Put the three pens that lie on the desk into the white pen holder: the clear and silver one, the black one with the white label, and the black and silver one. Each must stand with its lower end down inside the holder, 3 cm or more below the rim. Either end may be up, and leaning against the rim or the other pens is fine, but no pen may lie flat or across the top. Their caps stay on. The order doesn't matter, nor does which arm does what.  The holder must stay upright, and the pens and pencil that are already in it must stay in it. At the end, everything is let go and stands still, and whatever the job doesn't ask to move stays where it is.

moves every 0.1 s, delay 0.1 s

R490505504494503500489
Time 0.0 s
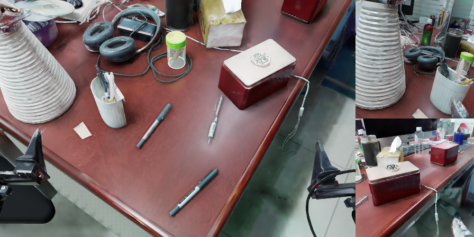C555 R568612318490506599599505510088 L430610321511503599599489490088

R481510508488506500489
R477512511487510500483
R477511513489512501488
R482506511493510502493
R480503511495509503488
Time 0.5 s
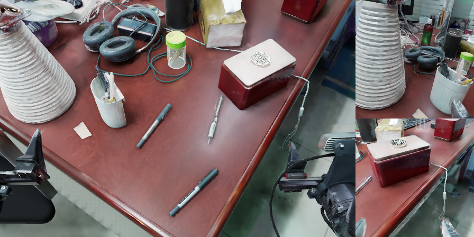C555 R556621322498528596600503501067 L430610321511503599599489490088

R475507513494508503489
R471510514492507502494
R472510514493508503488
R471512513492508503489
R470515513491508502493
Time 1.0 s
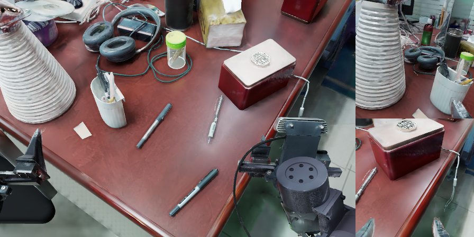C555 R542627328507541591600504491047 L430610321511503599599489490088

R482509508494506501500
R483510507494505501489
R478513510493506500489
R471517512491507500494
R474517511490507500500
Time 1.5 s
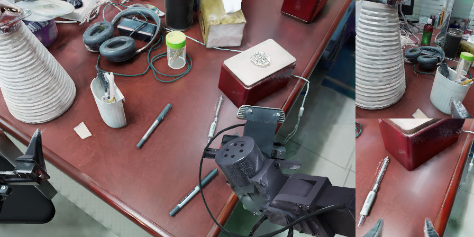C555 R529633333513553584599503483036 L430610321511503599599489490088

R479515509491507500500
R483514507491506500500
R486512505492505500500
R493507502495503500500
R495506501496502500500
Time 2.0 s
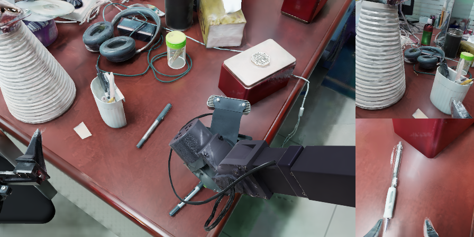C555 R521639337519563575597501475036 L430610321511503599599489490088

R494506502495502499500
R493507502495503499500
R496506501495503499500
R497506501496502500500
R496505502496502500500
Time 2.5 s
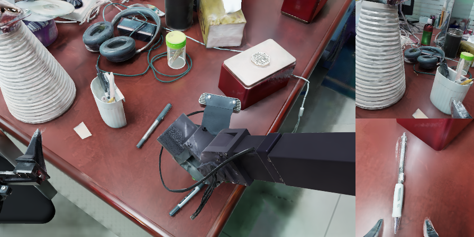C555 R518641339521568571596499472036 L430610321511503599599489490088

R496505502496502500500
R497504501497502499500
R500502500
hold
hold
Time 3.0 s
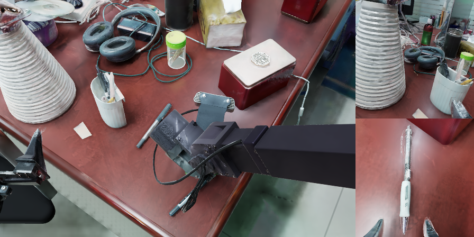C555 R516643339522570568595498470036 L430610321511503599599489490088

hold
R502503506
R503507513499499499500
R503510514
R501511511
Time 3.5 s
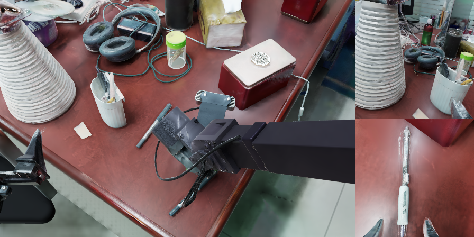C555 R518645343523571567595497469036 L430610321511503599599489490088

R500510507
R500509505
R500505502500499500464
R500503500500499500464
R501503499499500499478
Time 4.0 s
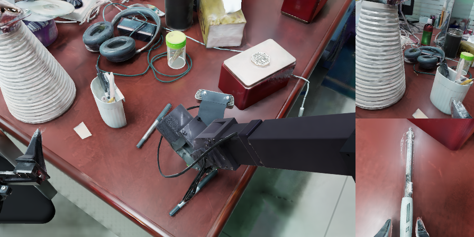C555 R517648345522570568596499471009 L430610321511503599599489490088

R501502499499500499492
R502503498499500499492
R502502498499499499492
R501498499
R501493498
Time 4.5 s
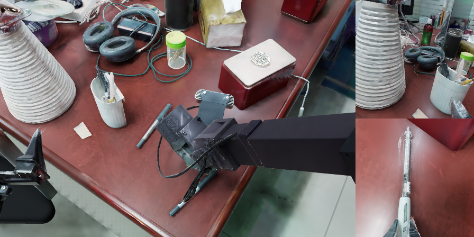C555 R517648345522570568596498471009 L430610321511503599599489490088

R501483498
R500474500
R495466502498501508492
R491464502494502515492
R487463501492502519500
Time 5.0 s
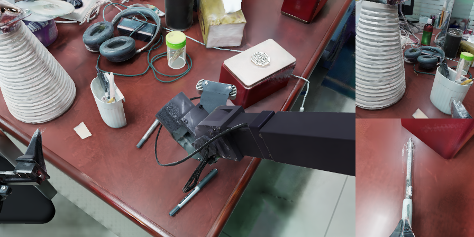C555 R516638345517575564595503470000 L430610321511503599599489490088

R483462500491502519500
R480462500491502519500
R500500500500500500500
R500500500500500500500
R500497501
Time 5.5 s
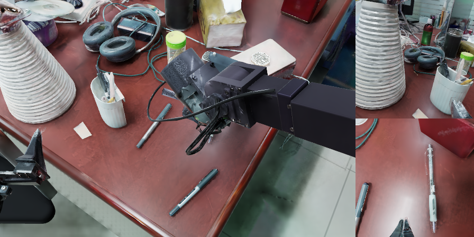C555 R513631345508583556594513467000 L430610321511503599599489490088

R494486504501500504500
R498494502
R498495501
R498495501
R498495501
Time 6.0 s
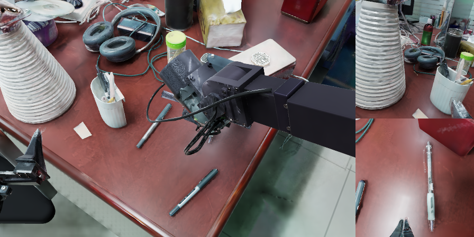C555 R512629346505583556593516468000 L430610321511503599599489490088

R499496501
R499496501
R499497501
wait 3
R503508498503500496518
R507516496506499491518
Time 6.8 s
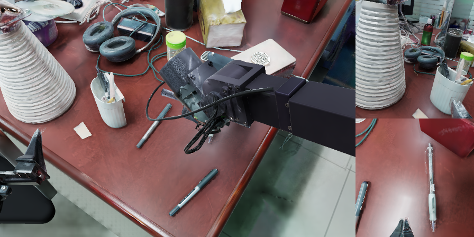C555 R512628346505582558593517468004 L430610321511503599599489490088

R511526494507499487530
R511527495507498487519
R508519498506499490510
R506517500505499491500
R506517500505499492500
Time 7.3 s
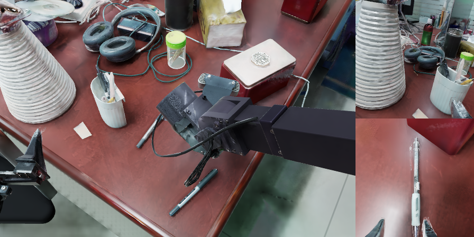C555 R515639343516574565595505471034 L430610321511503599599489490088

R507518499504499492500
R506515499503499493500
R504509500502500495500
R503508501501500496500
R503509502501500497500
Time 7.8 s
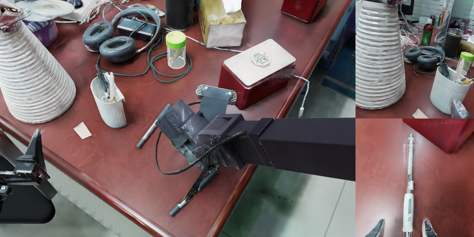C555 R517643343520571568596500471034 L430610321511503599599489490088

R504510502
R504511503
R504510503
R504509502
R503507500
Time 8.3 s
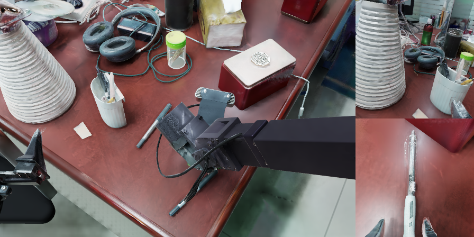C555 R517646345520570568596500472034 L430610321511503599599489490088

R503505499
R503504499
R503504499
R503504499
R503504499
R503502499
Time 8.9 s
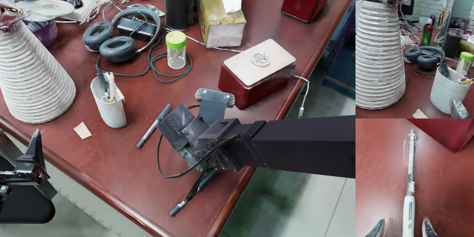C555 R517647345520570568596500472034 L430610321511503599599489490088

R502501500
hold
hold
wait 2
R501503501
R502507502499500499500
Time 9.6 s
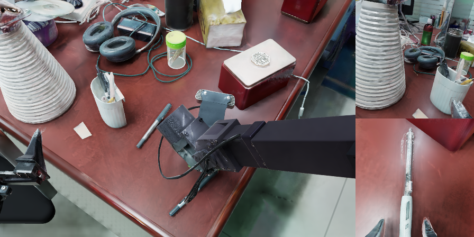C555 R517647345521570568596498472034 L430610321511503599599489490088

R501505502499500500466
R500503501499500500466
R500503499498499500480
R500503498498499500492
R499503498498499500492
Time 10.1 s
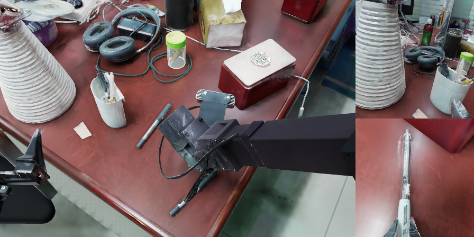C555 R518648346522569569596498471009 L430610321511503599599489490088

R499503498498499501492
R500499498
R499494498
R499484498
R499475499
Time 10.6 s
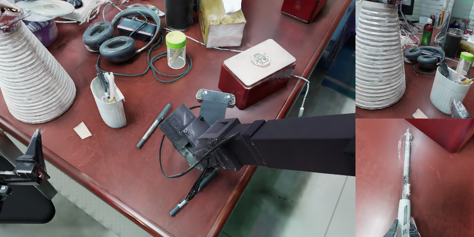C555 R518647345522571567596497472009 L430610321511503599599489490088

R495466501498501508492
R490463502495502515492
R486462501492503519492
R483462500491503519492
R481462500491502519492
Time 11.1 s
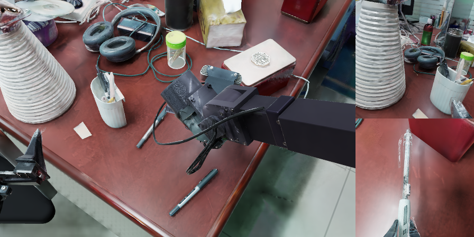C555 R514631346508580559594513469009 L430610321511503599599489490088

R480460500491502520492
R478459500491503520492
R476458499491503520492
R476460500491503519492
R476463499490502519492
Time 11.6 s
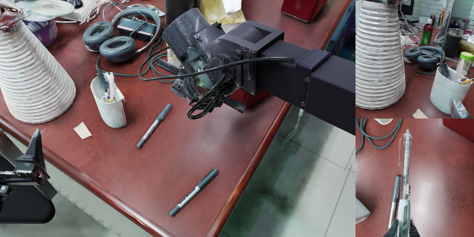C555 R502611347482586547584538462009 L430610321511503599599489490088

R476463500490502519492
R476463500490502519492
R477464499490502519492
R478466499490503520492
R479468499490503520492
